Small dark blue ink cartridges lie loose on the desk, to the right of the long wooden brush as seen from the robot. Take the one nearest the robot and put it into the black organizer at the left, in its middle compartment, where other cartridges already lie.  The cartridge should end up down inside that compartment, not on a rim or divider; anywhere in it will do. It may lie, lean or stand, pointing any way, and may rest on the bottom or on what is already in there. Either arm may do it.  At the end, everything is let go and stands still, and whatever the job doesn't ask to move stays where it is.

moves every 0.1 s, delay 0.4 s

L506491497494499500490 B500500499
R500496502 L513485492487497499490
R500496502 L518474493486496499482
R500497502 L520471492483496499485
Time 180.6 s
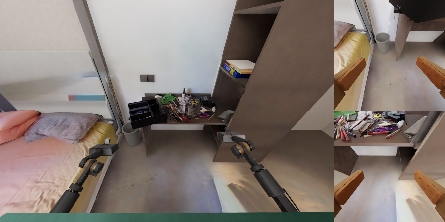C538 R608670395501559581600500499071e613647262 L401680383502557582600497499072e395652249 E500537

R500497502 L521469492483496498480
R500497502 L520469493483496499485
R500499501 L521470493483496499479
L521467495484495499484
L518473494486496499484
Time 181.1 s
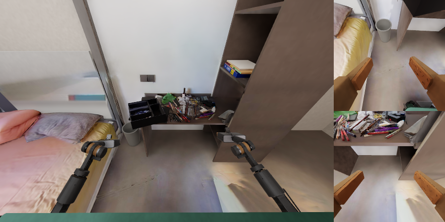C538 R608670395501559581600500499071e613647262 L408668377497579561600498508043e402648265 E500537

L515478496489497499489
L508489498494499500495
L503497500
L501502498
L500503499
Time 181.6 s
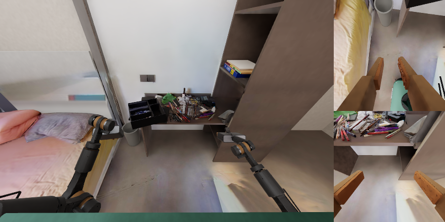C538 R608670395501559581600500499071e613647262 L418653373494593535599500516016e413638286 E500537

L500503499
L501502498
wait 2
B505498495
B510497491
B514496487
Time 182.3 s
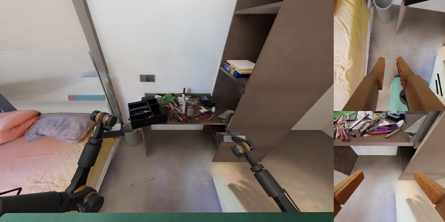C538 R608670395501559581600500499071e614647262 L418653373494594534599500516016e415635290 E500537

B518494485
B519494484
B519494484
B519494484
B518494484
B518494484
B518494484
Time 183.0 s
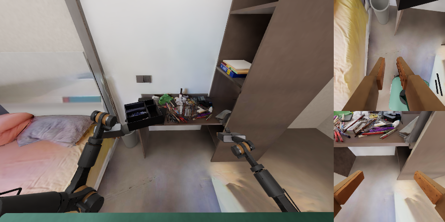C538 R608670395501559581600500499071e613647262 L418653373494594534599500516016e414635289 E500537

B518494484
B519494484
B519494484
B519494484
B519494484
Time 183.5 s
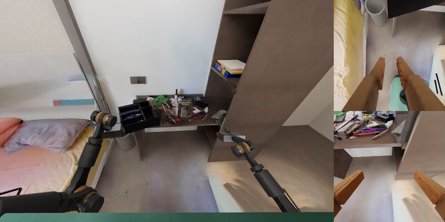C538 R608670395501559581600500499071e613647262 L418653373494594534599500516016e414635289 E500537

B519495484
B518495484
B518495484
B518494484
B519494484
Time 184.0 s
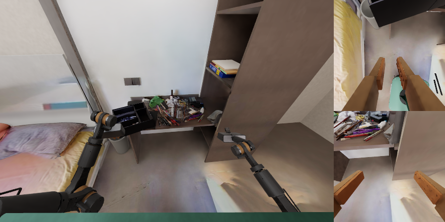C538 R608670395501559581600500499071e613647262 L418653373494594534599500516016e414635289 E500537

B519494484
B519494484
B519494484
B519494484
B519494484
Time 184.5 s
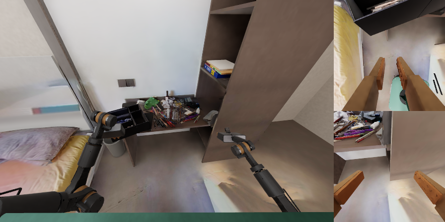C538 R608670395501559581600500499071e613647262 L418653372494594534599500516016e414635289 E500537

B518494484
B518495484
B518495484
B519495484
B519494484
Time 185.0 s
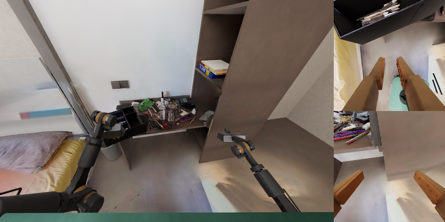C538 R608670395501559581600500499071e613647262 L418653372494594534599500516016e414635289 E500537

B519494484
B519494484
B519494484
B519494484
B519494484
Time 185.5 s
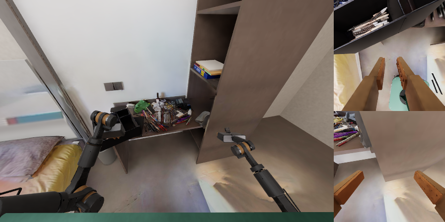C538 R608670395501559581600500499071e613647262 L418653372494594534599500516016e414635289 E500537

B519495484
B518495484
B518495484
B518494484
B519494484
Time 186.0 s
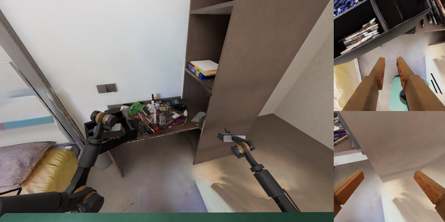C538 R608670395501559581600500499071e613647262 L418653372494594534599500516016e414635289 E500537

B519494484
B519495484
B519495484
B519495484
B519494484
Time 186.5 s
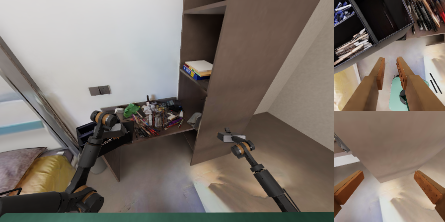C538 R608670395501559581600500499071e613647262 L418653372494594534599500516016e414635289 E500537

B519494484
B519494484
B518495484
B518495484
B518495484
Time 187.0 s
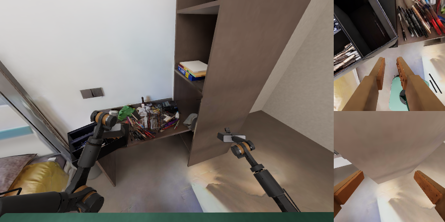C538 R608670395501559581600500499071e613647262 L418653372494594534599500516016e414635289 E500537

B519495484
B519494484
B519494484
B519494484
B519495484
